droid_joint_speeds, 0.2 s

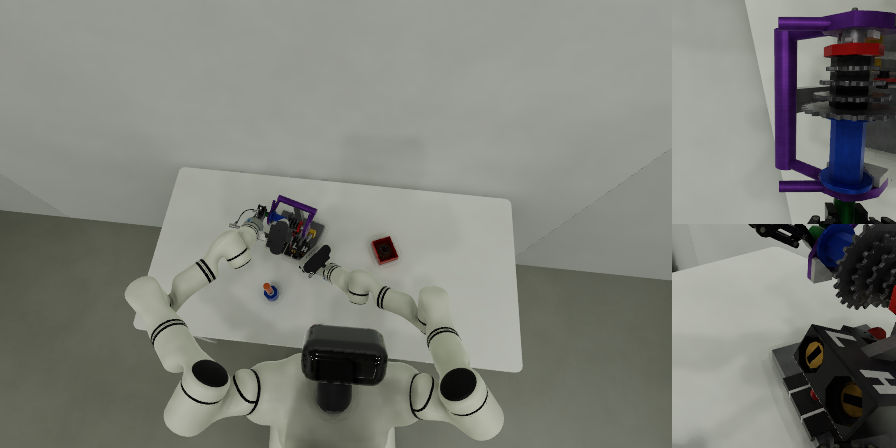R joints 57 122 -149 -51 14 20 45, 415 115 28, 49 55 -67, 75 -67 0, 0. L joints -41 -81 131 87 -31 -53 42, 515 241 148, 66 -2 -75, -72 27 -64, 16. Camera 19 3 1282, 38 0 -92, 3 -100 1

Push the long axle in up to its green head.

[0.01, 0.02, 0.00, 0.06, 0.00, -0.05, 0.00, 1.00, 0.00, 0.00, 0.00, 0.00, 0.00, 0.00, 0.00, 0.79]
